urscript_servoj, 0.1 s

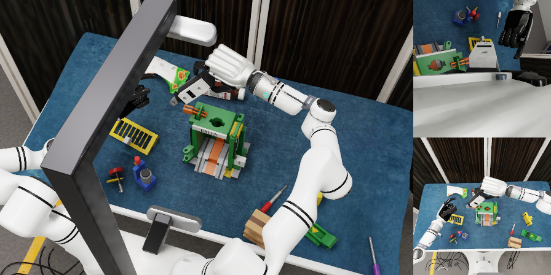R joints 72 -70 18 -50 -127 64 64, 474 13 382, -15 56 -81, 19 82 53, 48, tips -14 69 142, -26 133 141, -27 81 80, -45 84 77, -63 89 72. L joints -13 -81 -48 -114 43 31 -38, 457 169 321, 39 -74 54, 90 18 -40, 62, tips 12 64 143, 25 141 142, 30 85 81, 49 88 78, 67 93 74. Camera -295 -242 1502, 47 16 -87, 31 -95 0
servoj([1.2645, -1.2245, 0.3089, -0.8802, -2.2226, 1.1212, 1.1196]) # right
rq_move(135) # right
set_thumb([-0.014, 0.069, 0.142]) # right
set_index([-0.026, 0.133, 0.141]) # right
set_middle([-0.027, 0.081, 0.080]) # right
set_ring([-0.045, 0.084, 0.077]) # right
set_little([-0.063, 0.089, 0.072]) # right
servoj([-0.2341, -1.4212, -0.8424, -1.9851, 0.7452, 0.5487, -0.6574]) # left
rq_move(102) # left
set_thumb([0.012, 0.064, 0.143]) # left
set_index([0.025, 0.141, 0.142]) # left
set_middle([0.030, 0.085, 0.081]) # left
set_ring([0.049, 0.088, 0.078]) # left
set_little([0.067, 0.093, 0.074]) # left

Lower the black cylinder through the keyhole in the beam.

servoj([1.3652, -1.1259, 0.2264, -0.8401, -2.3259, 1.1345, 1.2080]) # right
rq_move(191) # right
set_thumb([-0.014, 0.068, 0.142]) # right
set_index([-0.026, 0.132, 0.141]) # right
servoj([-0.2595, -1.2682, -0.8094, -2.0357, 0.6742, 0.6193, -0.5665]) # left
rq_move(85) # left
set_thumb([0.012, 0.065, 0.143]) # left
